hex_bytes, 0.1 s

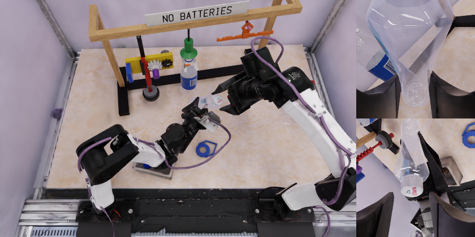R 106 667 436, -36 82 45, 44 57 -69, 48. L 56 774 493, 56 -13 82, 71 58 -40, 34. Camera 960, -3 87 49, 100 4 0

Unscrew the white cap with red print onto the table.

80080080080080080072B800800800800800800FFF
